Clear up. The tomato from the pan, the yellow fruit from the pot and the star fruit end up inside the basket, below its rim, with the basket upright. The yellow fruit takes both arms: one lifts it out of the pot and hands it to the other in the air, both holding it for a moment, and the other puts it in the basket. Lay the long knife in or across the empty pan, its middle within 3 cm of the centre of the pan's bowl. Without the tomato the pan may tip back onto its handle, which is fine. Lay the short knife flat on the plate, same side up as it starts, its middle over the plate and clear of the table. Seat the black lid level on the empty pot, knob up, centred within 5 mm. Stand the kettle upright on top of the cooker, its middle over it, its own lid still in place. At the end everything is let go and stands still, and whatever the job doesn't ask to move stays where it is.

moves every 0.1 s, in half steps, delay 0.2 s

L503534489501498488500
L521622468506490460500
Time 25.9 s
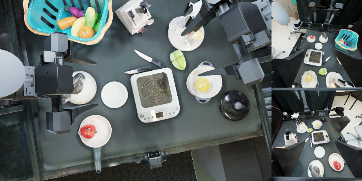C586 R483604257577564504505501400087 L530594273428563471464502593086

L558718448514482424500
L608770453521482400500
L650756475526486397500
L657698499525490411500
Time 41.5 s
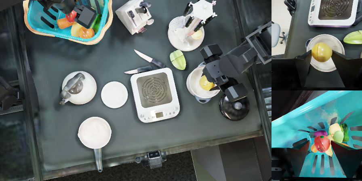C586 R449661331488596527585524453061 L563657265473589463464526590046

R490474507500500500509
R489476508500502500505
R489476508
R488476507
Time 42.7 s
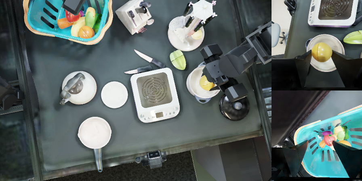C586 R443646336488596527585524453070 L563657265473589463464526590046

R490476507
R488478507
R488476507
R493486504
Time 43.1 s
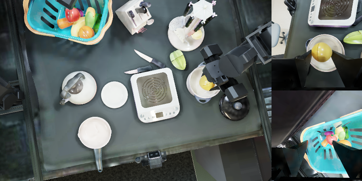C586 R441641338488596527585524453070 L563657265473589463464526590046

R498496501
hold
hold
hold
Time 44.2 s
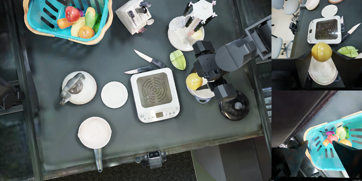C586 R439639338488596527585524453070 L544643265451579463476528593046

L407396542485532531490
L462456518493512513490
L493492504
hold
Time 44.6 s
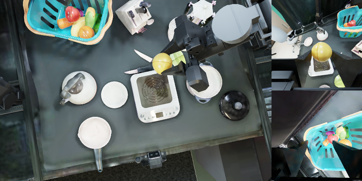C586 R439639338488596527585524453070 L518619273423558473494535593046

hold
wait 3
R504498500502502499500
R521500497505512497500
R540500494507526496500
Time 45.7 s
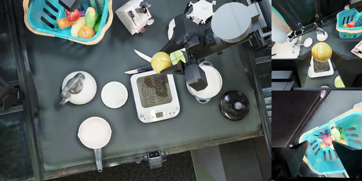C586 R449639336498594534575524438070 L518619273423558473494535593046

R615484451526574488500
R620478440529580486500
R621472425534582486500
R616468412537582484500
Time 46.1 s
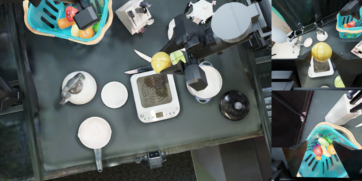C586 R471637327524588541540530413070 L518619273423558473494535593046

R608464401542580484500
R597458393542578482500
R585456388542574482500
R569456388542568482500
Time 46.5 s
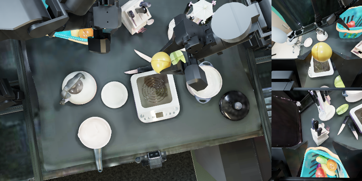C586 R493631308557573538493550414070 L518619273423558473494535593046

R555458388541560480500
R541458396537552480500
R530464409533544482500
R517468427527534483500
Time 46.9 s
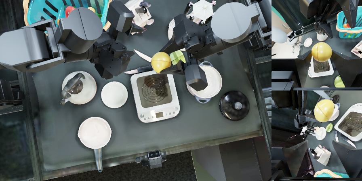C586 R506623285580555523466574442070 L518619273423558473494535593046

R511478444520524487500
R505484468511514492500
R502494487505506497500
hold
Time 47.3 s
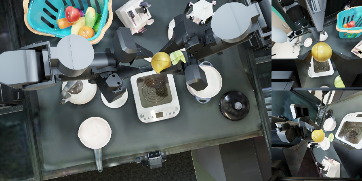C586 R510618271589543512464586463070 L518619273423558473494535593046

hold
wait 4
R509502500 L492496498
R516502500 L483494498
R520506503 L480492497
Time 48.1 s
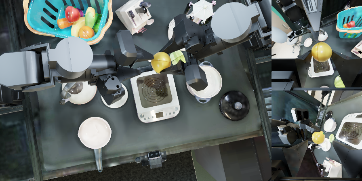C586 R510617271590542511464586464070 L518618273423558473494535593046

R520508503 L480492497
R520510503 L482490496
R520508503 L482490496
R514506504 L487496498
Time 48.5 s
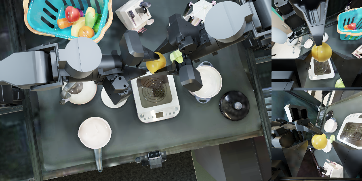C586 R514618271590542511464586465070 L514617272423558473494535593046

R508504502 L493498499
hold
hold
R499502503500500500460
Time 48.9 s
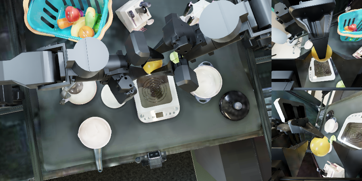C586 R516619271590542511464586465070 L512616272423558473494535593046

R499502503500500500460
R499502498500500500460
R499502498500500500460
R500504500501500502460
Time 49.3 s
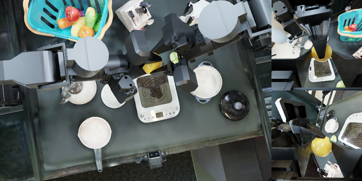C586 R516619272590541511465587465044 L511616272423558473494535593046

R500504500500500500460
hold
hold
hold
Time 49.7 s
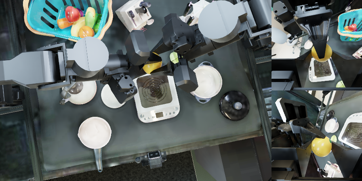C586 R516619272590541511465587465043 L511616272423558473494535593046

hold
R498504501
R498504501
hold
L500500500500500500522
L500500500500500500522
L500500500500500500521
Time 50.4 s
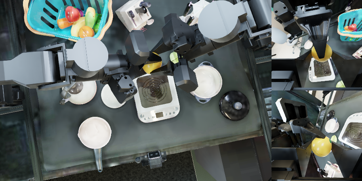C586 R516619272591541511465587465043 L511616272423558473494535593047

hold
hold
hold
hold
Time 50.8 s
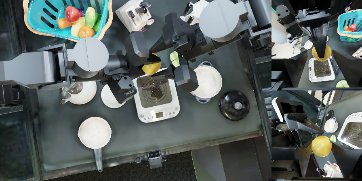C586 R516620271590542511464586465043 L512616272423558473494535593067

hold
R492494498 L508494502
R482492496 L516488505
R485494497 L514490504
R485494497 L514490504
R483492498 L515490506
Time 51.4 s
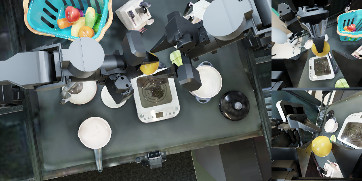C586 R514619271590541511465587465043 L513614273423558473494535593067

R482492496 L515488503
R483488498495496516490 L512486505500514491500
R486484499490492533490 L512480505498526480500
R484474500489490538490 L512474505498532476487
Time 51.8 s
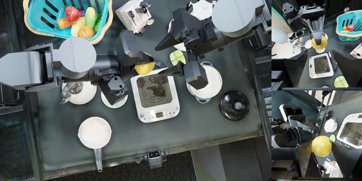C586 R511617271590543511463586464043 L516612274423559474495535594067

R485478497488492536490 L512476505498532476487
R485480497488492536490 L512478505497532474500
R483480498489490538490 L513476507498532476500
R488486499494494522490 L509486504499518485500
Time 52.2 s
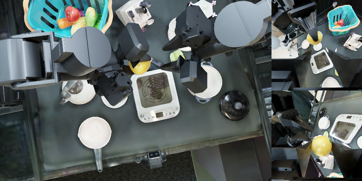C586 R507613270575565512446572456043 L518607274430570489520535592053

R496496500498498508490 L503496501500506496500
hold
hold
hold
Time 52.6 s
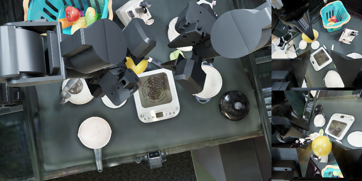C586 R505611270566574512439562451043 L519605275435576496534533588054

hold
R495508512499496503490
R485528544497488511490
R467550586491474521490
R443572622487464530490
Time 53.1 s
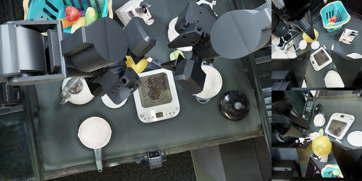C586 R505612272564576513439561450043 L519605275435576496534533588054

R420584641482456535490
R396588648478450539490
R377588637474446539490
R365580621470446537490
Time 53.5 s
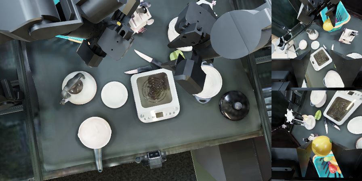C586 R492626296542588519444542429043 L519605275435576496534533588054

R366568598470450532490
R381554569473458526490
R407538546478468519490
R443522524487480509490
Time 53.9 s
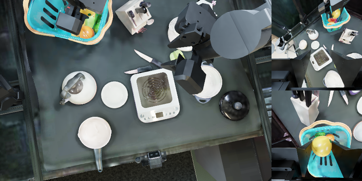C586 R465640319513599511467515407043 L519605275435576496534533588054

R477510508495492503490
hold
hold
hold
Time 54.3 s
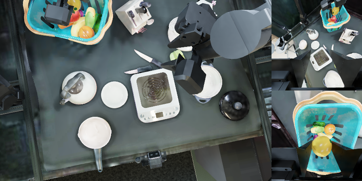C586 R455644323506600504478505403043 L519605275435576496534533588054

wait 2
L501508502499502498500
L506536503498508492500
L514570504496516484500
L523600508495524478500
L533620511494530476500
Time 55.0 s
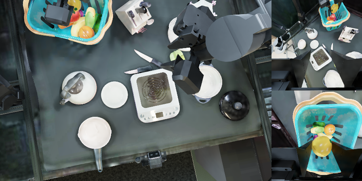C586 R456644323506600504477505403043 L520610275438578498538532587054

L546634518496534475500
L558636523497536474500
L566630530498536476500
L567618532500534479500
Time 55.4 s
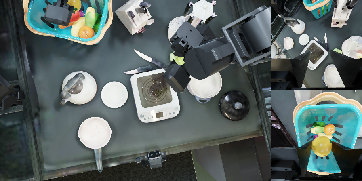C586 R456644323506600504477505403043 L527634278453588508561526575054

L565598531502530483500
L553572526504522486500
L534542516503514494500
L513516507
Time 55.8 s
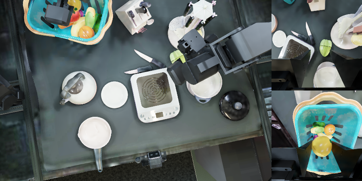C586 R456644323506600504477505403043 L540655284468593517579516559054

L503504501
hold
hold
hold
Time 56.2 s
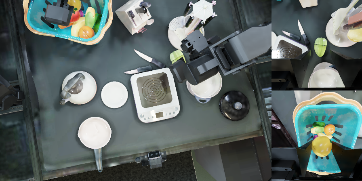C586 R456644323506600504477505403043 L543659286470593520581514556054

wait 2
R500500500500500500506 L499504503
L498510505
L499512507
L499514507
R503510496498500501500 L497518506
R505520493496500502506 L496522502
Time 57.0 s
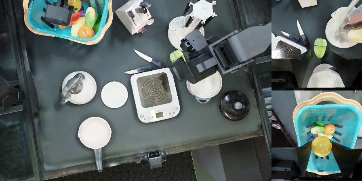C586 R456644323506600504477505403044 L542661287470593520582514556054

R506526490 L496524500
R504524491497500504500 L496524500
R506524490 L494524501
R506524490496500502500 L494526501
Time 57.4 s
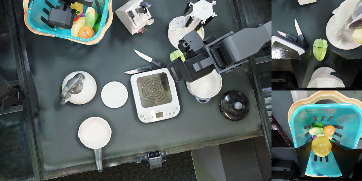C586 R456647322505600503477504403045 L542665287470593520582514556054

R506528490 L494526501
R504526491496500502500 L496524500
R503526489 L498520501
R506524490497500504500 L498514501
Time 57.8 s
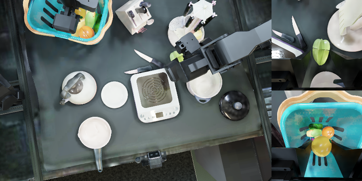C586 R457652320504600501477502403045 L540670288470593520582514556054

R506526490 L500508500
R506524490497500504500
R503524494 L502502499499498498495
R501522497 L500500500499498498495
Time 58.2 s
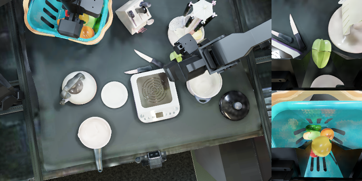C586 R459658317502600499477499403045 L540672288470593520582514556054

R500518500 L500500500500500500492
R500512500 L500500500500500500492
R500506500 L499500498500500500492
L499500498500500500492
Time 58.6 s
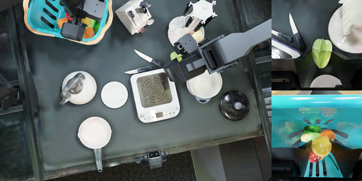C586 R459661317501600499477499403045 L540672288470593520581514557043

R500502500500500500514 L499500498500500500495
R498500501500500500514 L500500500500500500492
R497500499500500500509 L500500500500500500495
L500500500500500500495
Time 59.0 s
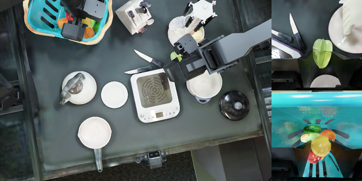C586 R459661317501600499477499403055 L540672288470593519581514557041

L500500500500500500506
hold
hold
hold
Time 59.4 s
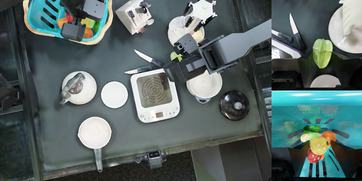C586 R459661317502600499477499403059 L540672288470593520581514557040

hold
R501490502
R500480500
R500474500 L500494500
R500474500 L500488500
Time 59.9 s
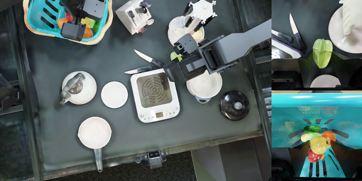C586 R459660317502600499477499403059 L540672288470593520581514557040

R500474500 L499484498
R500474500 L499484498
R506474494501490488527 L495480498
R511476492499478478527 L492478498
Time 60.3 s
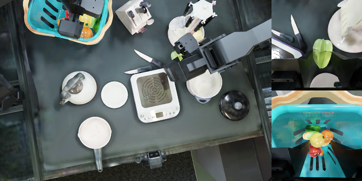C586 R459655317502600499477499403059 L540670288470593520581514557040

R514478488501472472515 L490478499
R514478488501472472500 L487478498
R514476488501474472500 L487478498
R514476488501474472500 L489478497
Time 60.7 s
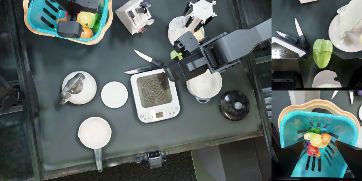C586 R461650316516599501492502400087 L539666287470593520581514557040

R512476489503474471500 L491478496
R512476489503472471500 L489478497
R512476489501472472500 L489478497
R512476489501474472500 L489478497
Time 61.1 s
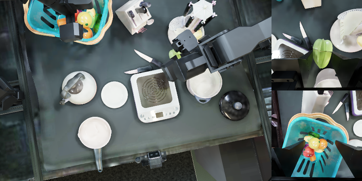C586 R465645314534594508511504401086 L537661287470593520581514557040

R514476488500474470500 L489478497
R513476486501474472500 L489480497
R508484493500484484500 L494488497
R502494499500494496500 L499496498
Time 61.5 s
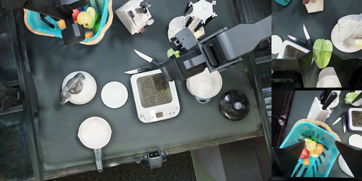C586 R469639312551584518533500406086 L534657286470593520581514557040

hold
hold
hold
hold
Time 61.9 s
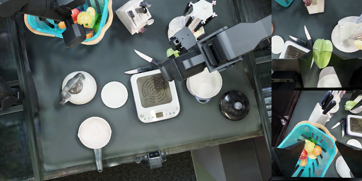C586 R469638312552583519536499407086 L534656286470593520581514557040

R508490489502500495500
R526464461503500480500
R547430422501498463500
R550408395497500452500
R542402384490502448500
R525416395487504455500
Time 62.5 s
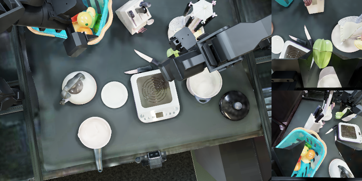C586 R476628302565573521536494407086 L534656286470593520581514557040

R512444430490504469500
R503478471495502487500
R500496496
hold
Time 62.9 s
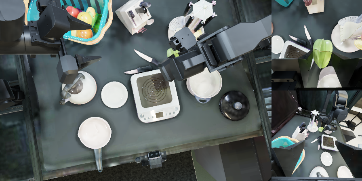C586 R481612285582555515531479407086 L534656286470593520581514557040

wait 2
L492498498497502504500
L468492492488506511500
L439482483478510523500
L412468480471514534500
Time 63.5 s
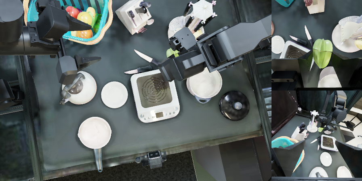C586 R481612285583554515531479407086 L533656286469593518581516556040

L391452479464518542500
L379436486460518547500
L374420493457516551500
L378406502461514553500
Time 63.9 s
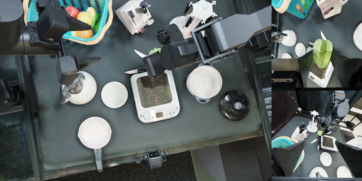C586 R481612284583554515531479407086 L515648283448585503579547541040

L391398509462512552500
L408398516468508549500
L427408517475504541500
L448428517483504532500
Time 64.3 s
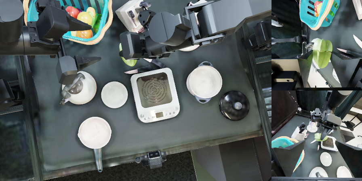C586 R481612284583554515531479407086 L492630284421560490558580516040

L471456509490502519500
L488484504495500507500
L498498501
hold
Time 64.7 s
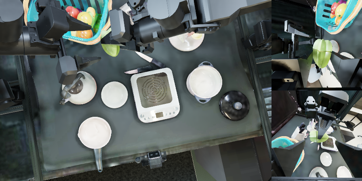C586 R481612284583554515531479407086 L483618287410542487542591506040

hold
hold
hold
R509506500504496503500 L490494499
